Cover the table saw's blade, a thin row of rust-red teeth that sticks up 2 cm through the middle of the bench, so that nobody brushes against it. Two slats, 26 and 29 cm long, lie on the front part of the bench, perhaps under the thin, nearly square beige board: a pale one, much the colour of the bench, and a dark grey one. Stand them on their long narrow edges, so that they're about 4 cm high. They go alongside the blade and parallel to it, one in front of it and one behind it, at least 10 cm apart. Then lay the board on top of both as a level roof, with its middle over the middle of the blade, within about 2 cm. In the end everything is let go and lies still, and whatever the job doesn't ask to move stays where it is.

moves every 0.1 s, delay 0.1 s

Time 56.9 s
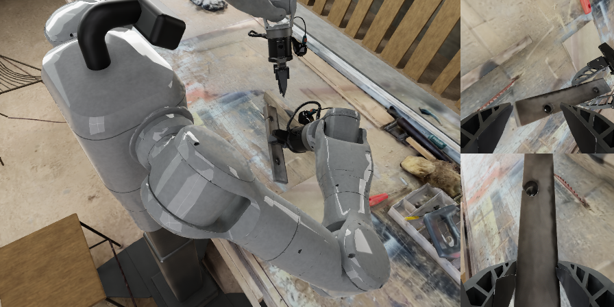C553 R536688401458575551587549500043e548632292 L543670437514585450495450414054e465580451

R499495497501523507490e484510475 L492499487495490502500
R500495499502523506490e487503476 L492499486494489502500
R500495498502522506490 L493498484493489502500
R500495498502523506490 L494497483493489502500e493489500
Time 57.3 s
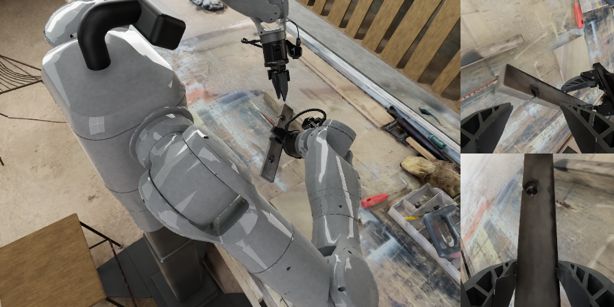C553 R537686401473570566576558470043e541635282 L541669430522580445512441420054e460576452

R500495499503523506490 L495497484493489502500e495486499
R499495499504522506490 L492500486494490503500
R500495499504523505490 L493499485494489502500
R499495499503522505490 L493499486494489502500
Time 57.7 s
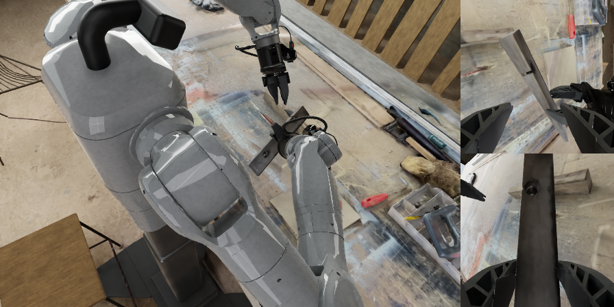C553 R538684401490566575560564452043e536637276 L540668424529576441525435428054e458573453

R498495500504521505490 L494498485494490502500
R498495502504517504490 L495499488495492501500
R497496501503514503490 L495499490495493501500
R498496501502507501490 L496500495497496501500
